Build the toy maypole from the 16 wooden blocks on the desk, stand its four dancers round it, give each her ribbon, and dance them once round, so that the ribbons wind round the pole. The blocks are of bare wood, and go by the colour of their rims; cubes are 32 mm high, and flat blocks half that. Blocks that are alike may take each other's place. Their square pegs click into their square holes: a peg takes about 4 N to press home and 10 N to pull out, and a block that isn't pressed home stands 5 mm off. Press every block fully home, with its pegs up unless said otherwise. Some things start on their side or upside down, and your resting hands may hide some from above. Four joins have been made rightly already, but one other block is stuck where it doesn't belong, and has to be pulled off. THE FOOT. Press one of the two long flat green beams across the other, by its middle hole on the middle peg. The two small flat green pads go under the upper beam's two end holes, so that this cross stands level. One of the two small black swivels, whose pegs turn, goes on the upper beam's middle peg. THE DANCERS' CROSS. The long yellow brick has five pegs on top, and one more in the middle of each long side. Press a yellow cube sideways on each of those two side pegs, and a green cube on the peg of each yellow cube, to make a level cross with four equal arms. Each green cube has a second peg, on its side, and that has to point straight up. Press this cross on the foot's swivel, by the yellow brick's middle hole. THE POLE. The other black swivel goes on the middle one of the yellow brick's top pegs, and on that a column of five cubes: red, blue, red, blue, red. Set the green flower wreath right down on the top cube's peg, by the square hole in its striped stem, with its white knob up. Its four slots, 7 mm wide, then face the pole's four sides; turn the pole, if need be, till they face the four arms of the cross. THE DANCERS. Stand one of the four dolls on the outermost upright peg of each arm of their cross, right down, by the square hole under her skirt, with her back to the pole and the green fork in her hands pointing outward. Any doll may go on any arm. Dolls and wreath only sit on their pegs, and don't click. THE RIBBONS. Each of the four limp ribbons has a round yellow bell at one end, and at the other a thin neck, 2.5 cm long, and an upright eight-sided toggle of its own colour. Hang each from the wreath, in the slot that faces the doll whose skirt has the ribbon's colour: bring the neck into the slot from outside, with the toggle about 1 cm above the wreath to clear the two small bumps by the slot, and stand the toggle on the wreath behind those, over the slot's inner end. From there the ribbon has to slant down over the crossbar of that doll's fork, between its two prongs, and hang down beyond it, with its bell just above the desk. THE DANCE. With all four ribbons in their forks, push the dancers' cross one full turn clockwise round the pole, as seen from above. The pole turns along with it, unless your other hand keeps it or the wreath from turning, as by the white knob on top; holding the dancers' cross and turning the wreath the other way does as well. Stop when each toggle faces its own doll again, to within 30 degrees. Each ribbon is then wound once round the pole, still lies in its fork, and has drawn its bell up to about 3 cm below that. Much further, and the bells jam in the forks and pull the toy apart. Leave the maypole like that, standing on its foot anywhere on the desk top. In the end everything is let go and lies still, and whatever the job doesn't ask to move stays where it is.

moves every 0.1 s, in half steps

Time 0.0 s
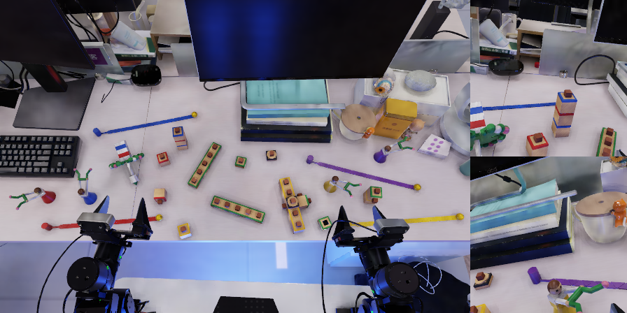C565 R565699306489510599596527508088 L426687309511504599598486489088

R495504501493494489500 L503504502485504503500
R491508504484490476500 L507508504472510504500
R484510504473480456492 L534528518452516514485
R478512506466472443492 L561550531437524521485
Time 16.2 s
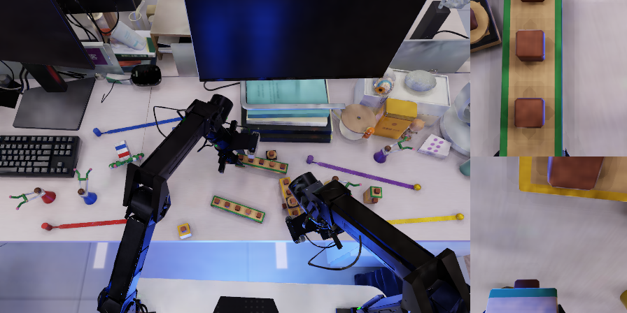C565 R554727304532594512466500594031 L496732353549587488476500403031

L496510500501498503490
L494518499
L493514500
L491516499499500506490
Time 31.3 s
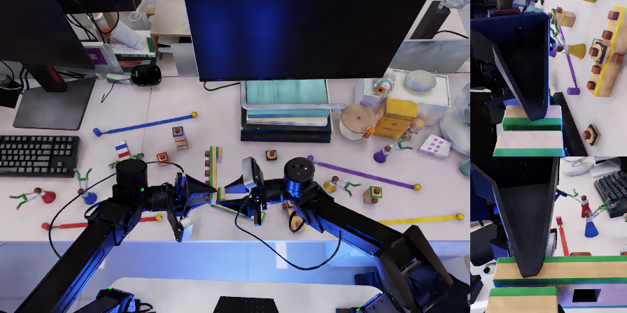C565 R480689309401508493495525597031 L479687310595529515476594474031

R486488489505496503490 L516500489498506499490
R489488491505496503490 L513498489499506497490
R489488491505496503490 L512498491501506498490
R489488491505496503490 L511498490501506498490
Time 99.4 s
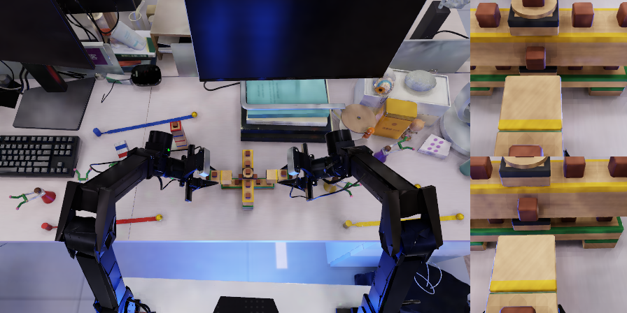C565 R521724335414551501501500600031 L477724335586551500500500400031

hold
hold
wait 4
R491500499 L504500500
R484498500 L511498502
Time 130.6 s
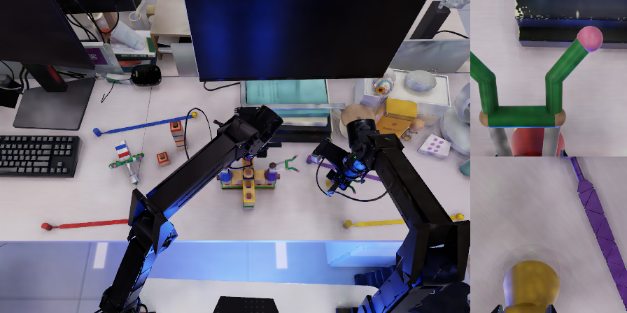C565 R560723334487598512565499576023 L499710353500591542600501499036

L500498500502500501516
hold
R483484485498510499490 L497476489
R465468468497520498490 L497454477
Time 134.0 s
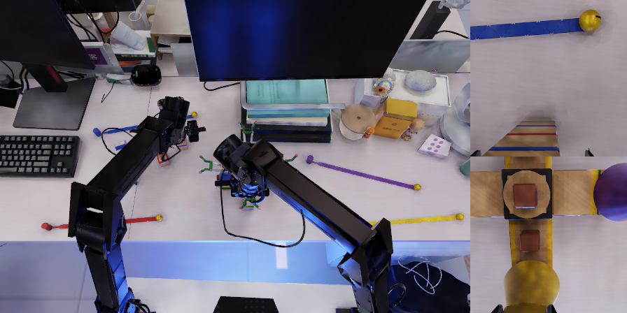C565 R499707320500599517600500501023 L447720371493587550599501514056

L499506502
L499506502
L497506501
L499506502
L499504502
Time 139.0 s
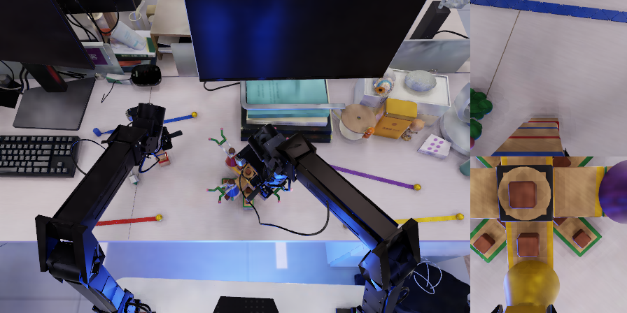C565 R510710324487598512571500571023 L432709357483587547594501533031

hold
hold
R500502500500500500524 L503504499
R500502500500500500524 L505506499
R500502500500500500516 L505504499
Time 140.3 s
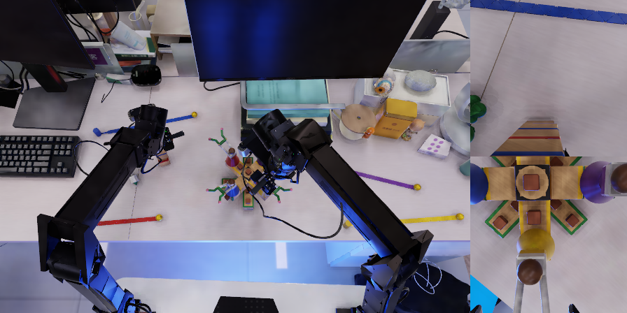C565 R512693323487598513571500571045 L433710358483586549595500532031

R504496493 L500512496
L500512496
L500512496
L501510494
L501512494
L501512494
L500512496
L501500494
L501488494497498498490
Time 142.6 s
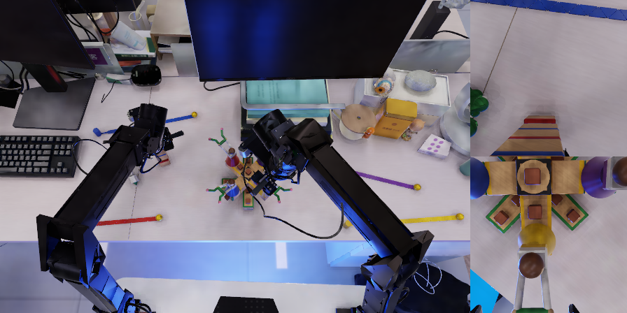C565 R512693322487598512571500571045 L433710357483587547594500534031

hold
L500508500
L502514501
L502516501
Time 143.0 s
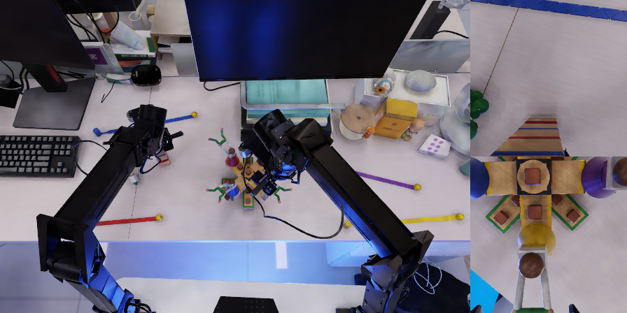C565 R512693322487598512571500571045 L433711357483587547594500534031

L500512500
L499506502
L502504501
L502504501
L502504501
L502504501
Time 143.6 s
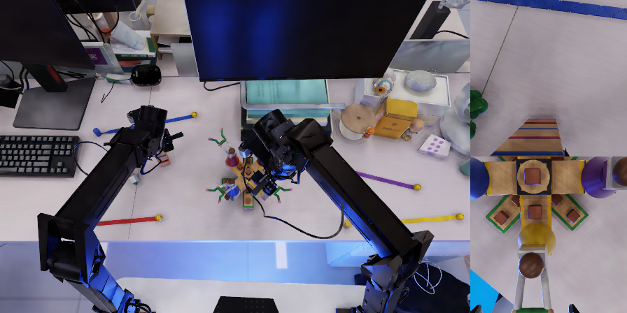C565 R512693322487598512571500571045 L433711357483587547594500534031

hold
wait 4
L500508496496500500490
L501516491493502500490
L503522488491502499490
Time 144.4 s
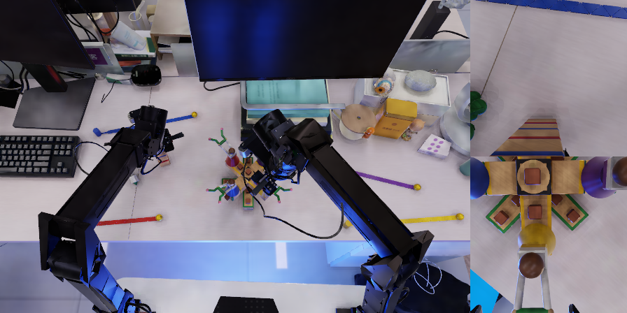C565 R512693322487598512571500571045 L433712357483587547594501533031

L503528483488502500490
L503524483489502498490
L502526480488502497490
L503530479487502499490
L503532476485502498490
L504536474483502497490
L505540473482504499490
L504544470480504498490
L504542470480504498490
L504542470480502498490
L504542470480502498490
L504542470480502498490
L504542470480502498490
L504542470480504498490
L504542470482504499490
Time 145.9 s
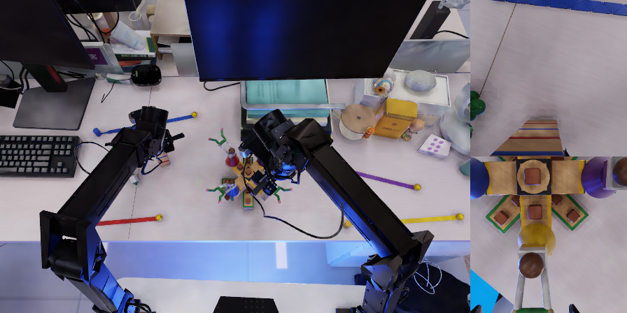C565 R512693322487598512571500571045 L433713357483587546594501533031

L504542470482502499490
L504542470480502498490
L503542472480502498490
L504542470480502498490
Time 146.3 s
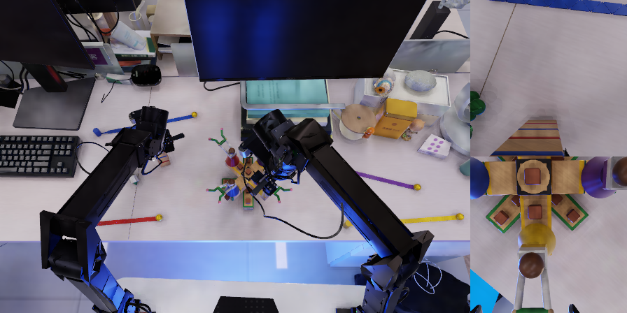C565 R512693322487598512571500571045 L433713357483587546594501533031

L504542470480502498490
L504542470480502498490
R495496501513506498500 L504542470481502496490
R490492501526512499500 L504542470481502496490
R481482505546522501500 L504514477488502497490
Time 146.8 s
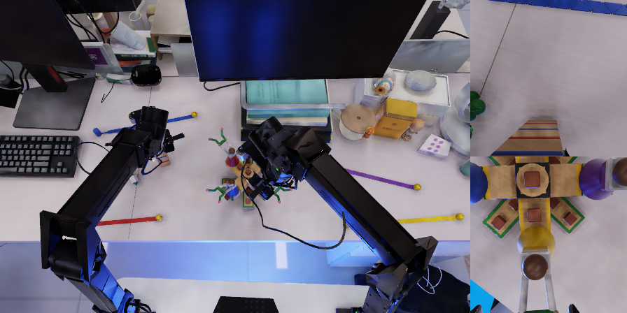C565 R511693321489597522573493568045 L433713357483587547594501533031

R473476510562530504500 L502488485492502498490
R467478508568536510500 L522450471497514498490
R465482507569540517500 L541412466504526500490
R466488503566542525500 L573404448509548501490
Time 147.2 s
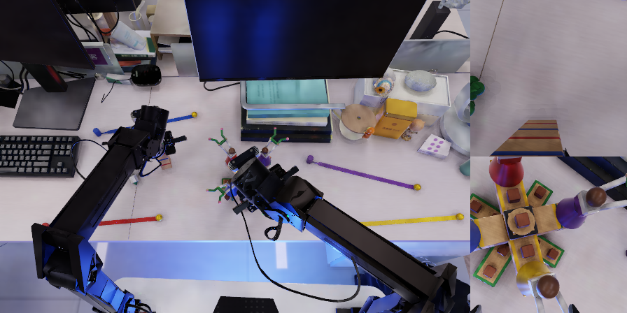C565 R505691319493580560585473546045 L438704352489587548598501522031

R463490499565542531500 L593426425504564500490
R465498489562542537500 L609448418499572502490
R467502481563542539500 L614452428498572503490
R474514466561540545500 L622446454499572502490
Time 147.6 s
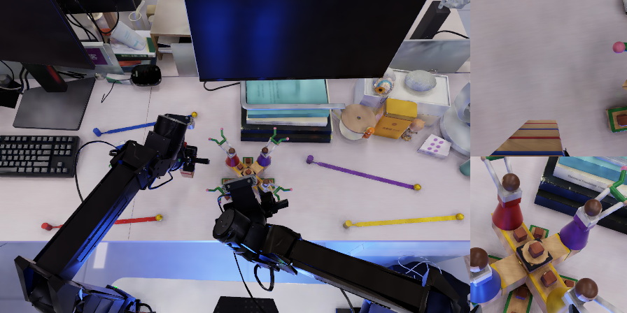C565 R498695314497551586596479516045 L460693339511587548597500477031

R477524456559538549500 L627442470500572500490
R485520466545530538500 L631446487502570501490
R493506480531522530500 L631454491499570502490
R501494494518514517500 L594466495499552502490
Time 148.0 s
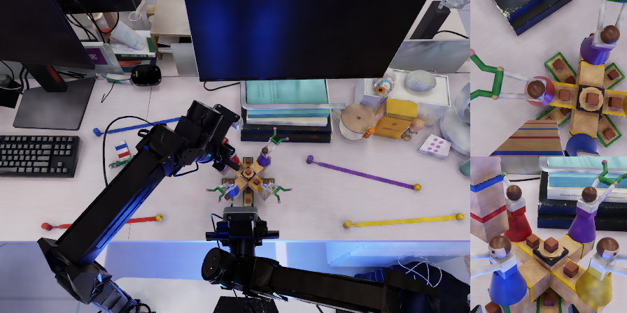C565 R494699308502529596600496499045 L485683338532586539578500437031

R505492499509508508500 L557478494499534502490
R506494501505504503500 L522488494499514502490
R503494502504504500500 L505494496
R503494502 L500494496
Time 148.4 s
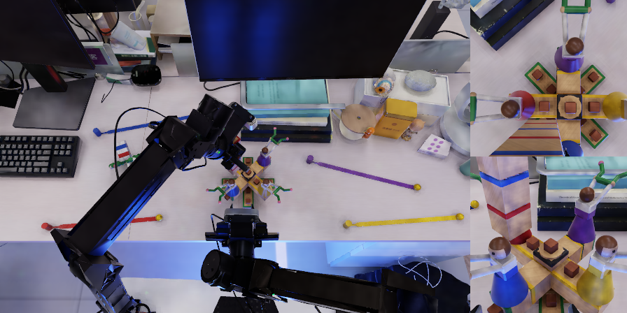C565 R494699307503528596600498498045 L490682338534587536572500430031

R506494501 L502494497
R504498500 L500494496
L501494498
L501494498
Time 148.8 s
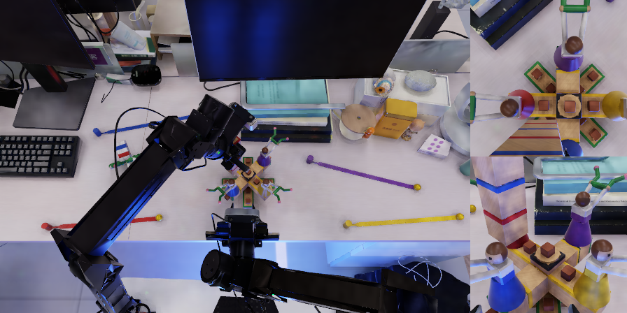C565 R495698307504526596600498496045 L490682337534587536571500430031

L501494498
hold
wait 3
L514500499
L527502497500502500490
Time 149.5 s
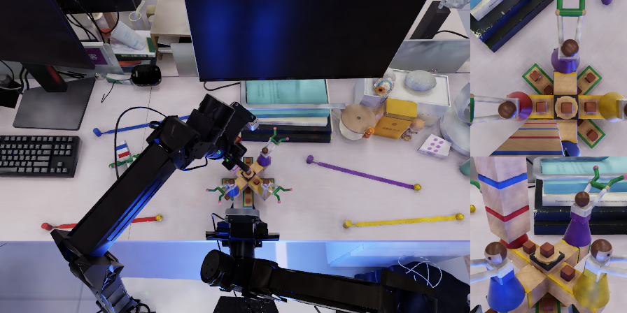C565 R495699307504526596600498496045 L492680337535586536571500429031

L550510497500502500490
L562520497502502501490
L542526499
L516524505
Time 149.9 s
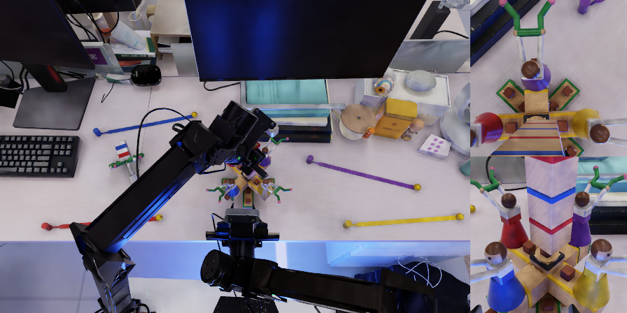C565 R495699307504526596600498496045 L502684335537586534568500426031

L498516511
L496506507
L499500506
L497502505
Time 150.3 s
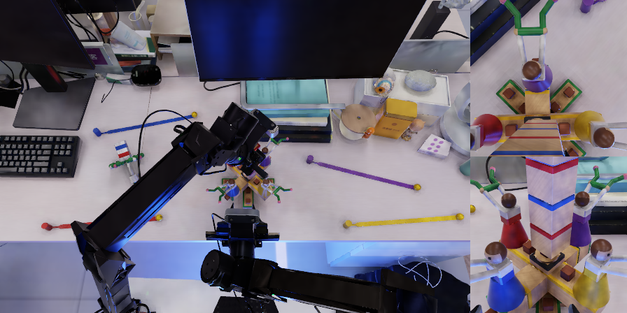C565 R495699307504526596600498496045 L502685335536586535568500427031

L496502507
L496500507
L498500503
hold
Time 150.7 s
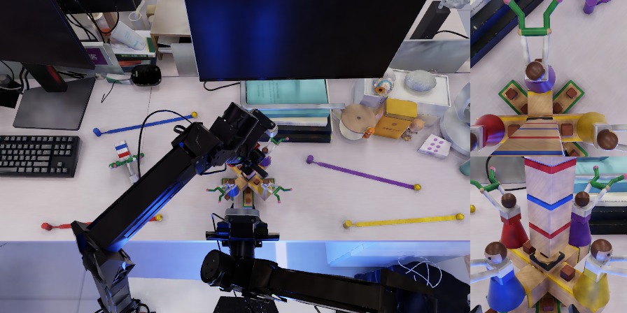C565 R495699307504526596600498496045 L501685336536586535569501428031

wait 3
L498502503
L494504506
L495502504
hold
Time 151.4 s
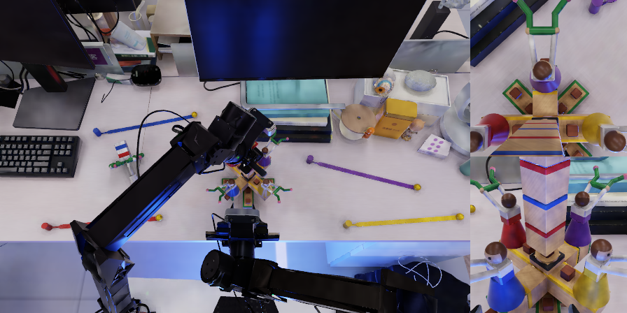C565 R495699307504526596600498496045 L500686337535586536570501429031

L503508499
L503516499
L502512501
L502508501
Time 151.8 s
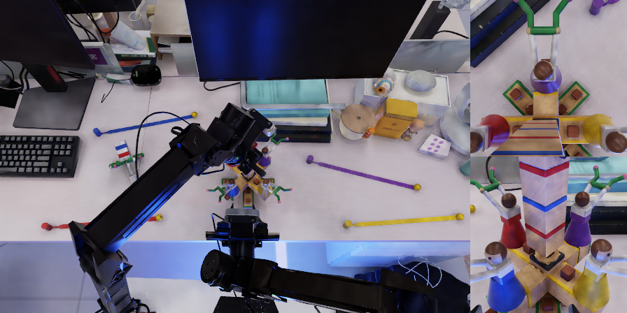C565 R495699307504526596600498496045 L500686337536586537570501429031

L499518497496502502490
L499526495492502505490
L496534491491502507490
L494540490490502508490
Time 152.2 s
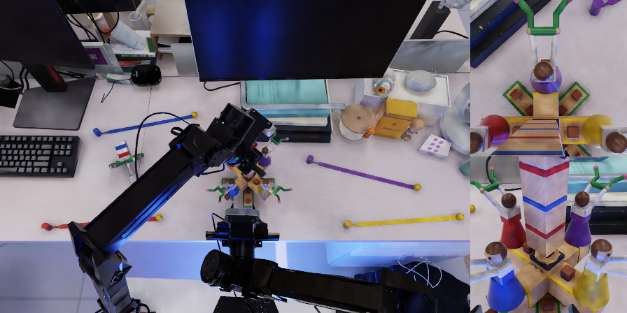C565 R495699307504526596600498496045 L500686337536585537570501429031

L494546487488502512490
L492550486486502512490
L489552487486502512490
L488556486485502514490
L487562483484502516490
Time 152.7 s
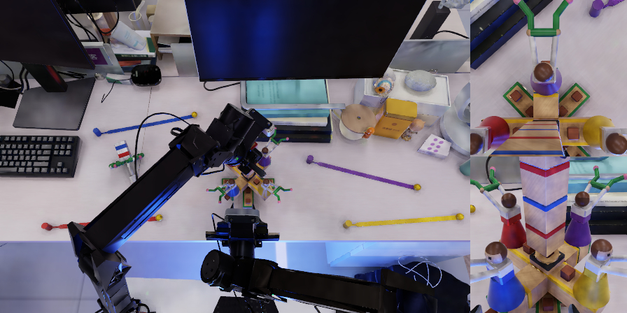C565 R495699307504526596600498496045 L500686337537585537570501429031

L486566480481502517490
L484564479481502517490
L484564479481502517490
L484564479481502517490
L484564479481502517490
L483564478481502517490
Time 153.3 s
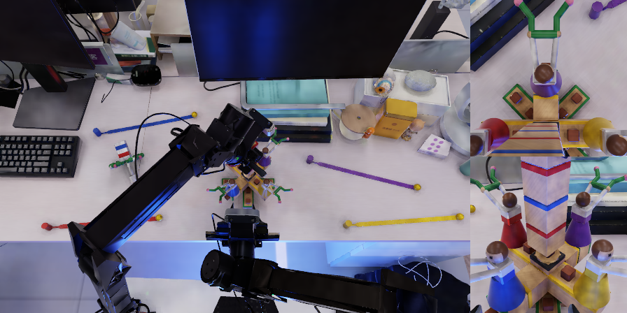C565 R495699307504526596600498496045 L500686337537585538570501429031

L483564478480502518490
L483564478480502518490
L483564478482502519490
L483564478482502519490
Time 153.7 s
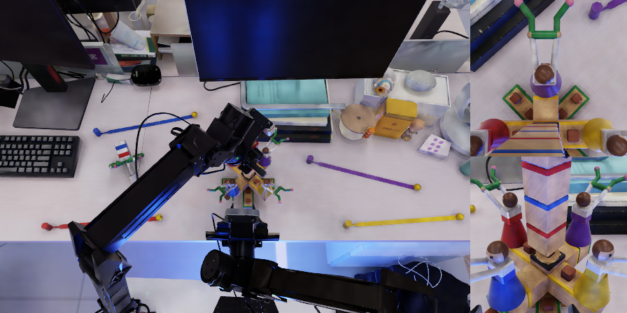C565 R495699307504526596600498496045 L501686337537585538570501429031

L481564477482502519490
L489520487489502510490
L499476495497502501490
L500484493
L500494496
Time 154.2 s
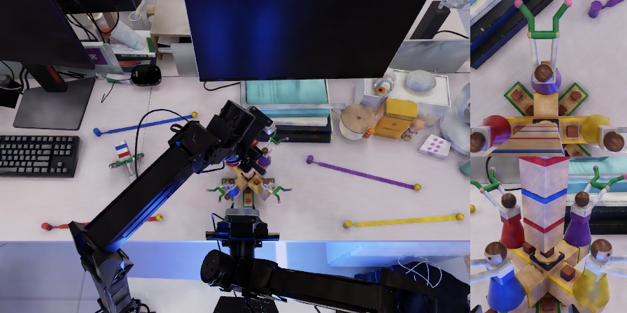C565 R495699307504526596600498496045 L500684337536586537570501429031

L502504497
L502504497
L502504497
L502504497
L501502498
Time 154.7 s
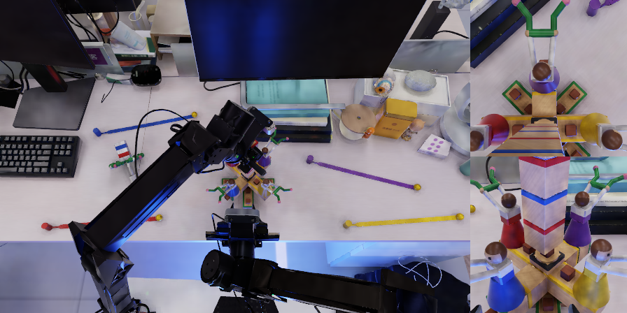C565 R495699307504526596600498496045 L500685337536586536570500428031

L501502498
hold
hold
L502504501504498498490
L503504499506498494490
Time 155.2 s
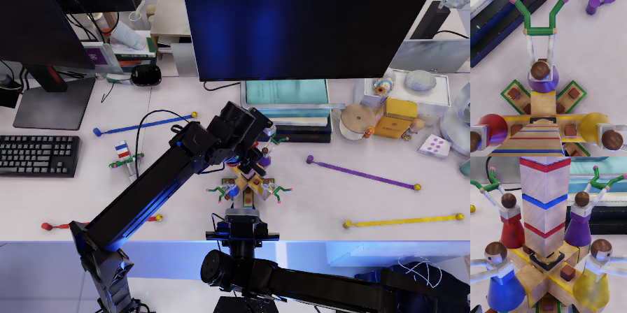C565 R495699307504526596600498496045 L500686336537586536570500428031

L502498501506498494490
L502492501
L502494501
L502494501
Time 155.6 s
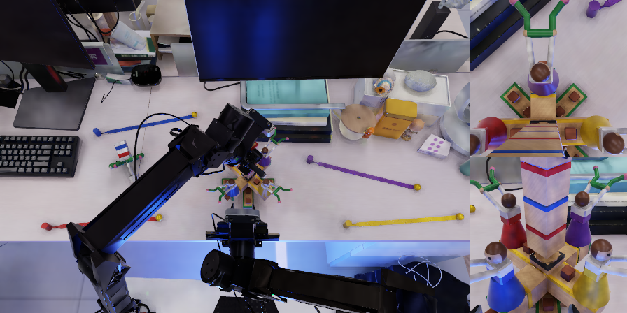C565 R495699307504526596600498496045 L500686337538585537570500428031

L500494500
L500494500
hold
hold
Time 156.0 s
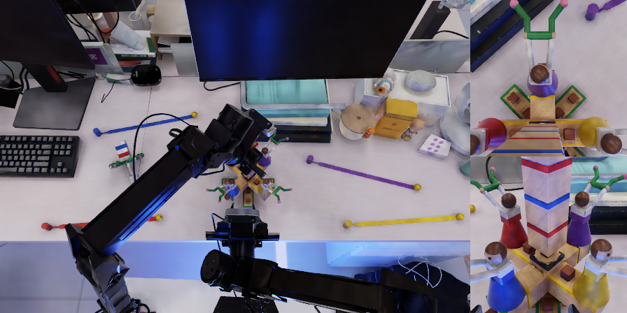C565 R495699307504526596600498496045 L501685336538584538570500428031

hold
L499502502
L499504502
hold
hold
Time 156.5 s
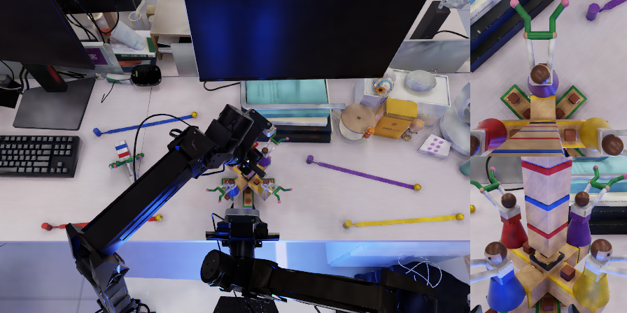C565 R495699307504526596600498496045 L501686337538584538570500429031

L499506502
L499512502
L499514502
L501506503
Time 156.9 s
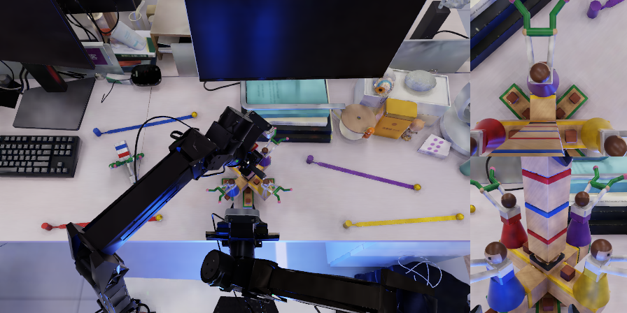C565 R495699307504526596600498496045 L501688337538584538570500429031

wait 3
L497510498498500503490
L495518497497500505490
L491526495493500508490
L491532492492500509490
L491530492492500509490
L487536490491500511490
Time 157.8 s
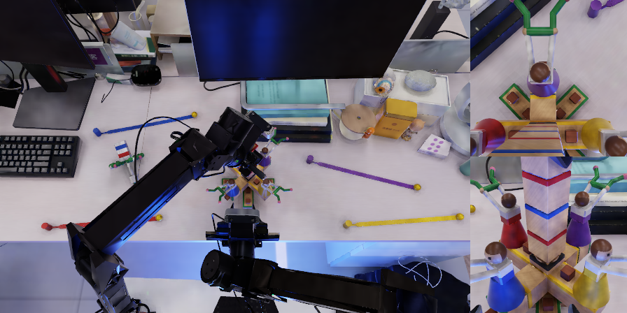C565 R495699307504526596600498496045 L501688337538584538570500429031

L486540489488500512490
L484542488488500512490
L483544485487500513490
L482548483486500515490
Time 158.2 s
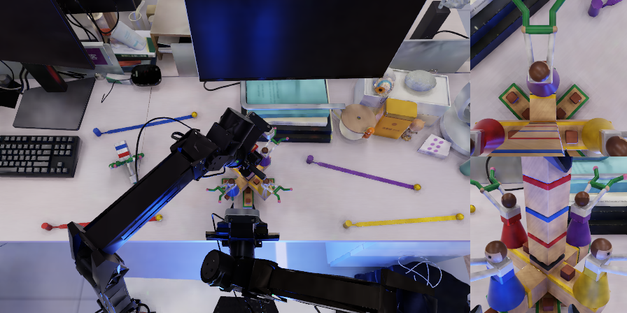C565 R495699307504526596600498496045 L501689337538585538570500429031

L481552482485500517490
L481550482486500515490
L481550482486500515490
L481550482486500515490
L480550483485500517490
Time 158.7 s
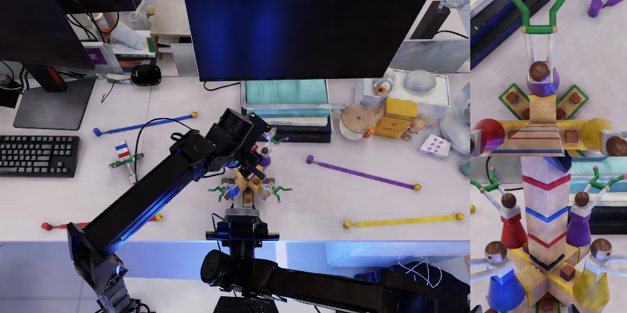C565 R495699307504526596600498496045 L500689336538584538570500429031

L481550484485500517490
L481550484485500517490
L481550482484500516490
L480550483486500515490
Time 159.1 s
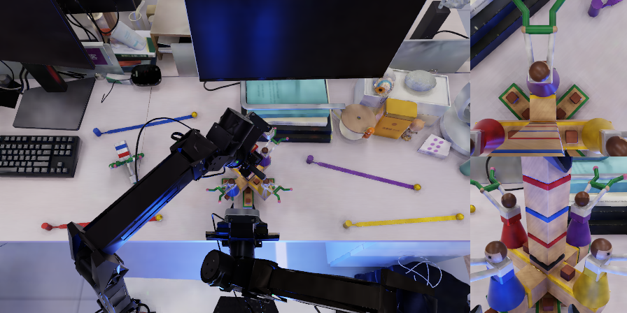C565 R495699307504526596600498496045 L501689337538584538570500429031

L492520490494500506525
L503492499503500499525
L503490502503500499517
L501492505
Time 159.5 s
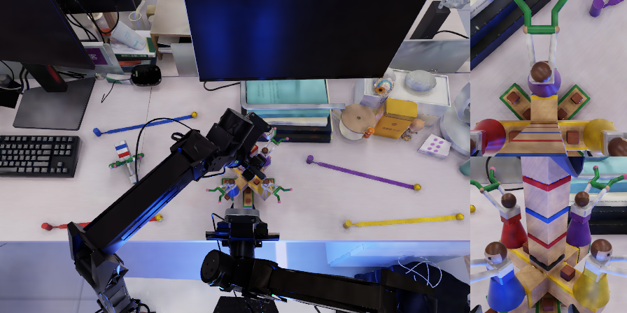C565 R495699307504526596600498496045 L501689337538584538570501429055

L490476489
L478458478
L456422460
L442402449498502503500
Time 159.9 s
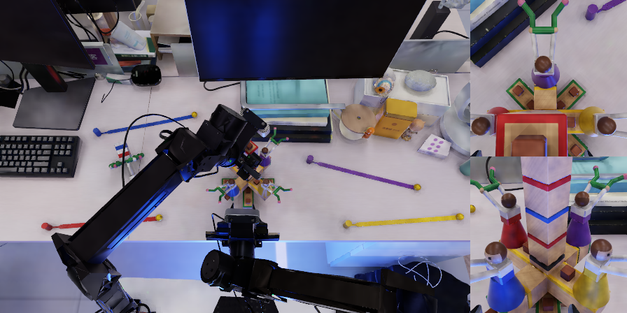C565 R495699307504526596600498496045 L496677333539583540570501429055

L421458481507522523500
L406526517517544542500
L402574537519556555500
L404578536519562558500
